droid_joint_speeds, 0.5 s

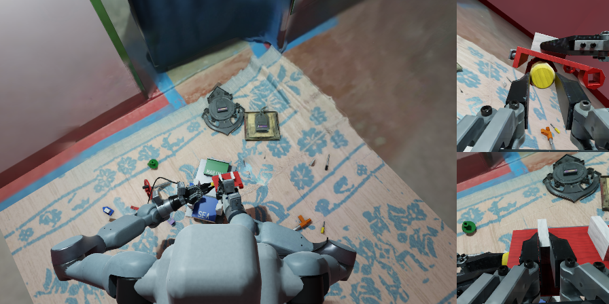R joints -54 56 -35 127 57 -20 63, 377 13 331, 76 27 -59, 25 -96 -13, 9. L joints 49 -35 39 -86 -82 -26 48, 354 53 306, 42 -90 7, -75 -30 59, 23. Camera 48 -24 1555, 35 0 -94, 0 -100 0

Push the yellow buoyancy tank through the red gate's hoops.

[0.00, -0.01, 0.00, 0.00, 0.00, 0.00, 0.00, 1.00, 0.03, -0.02, -0.05, 0.01, 0.02, 0.02, 0.00, 1.00]
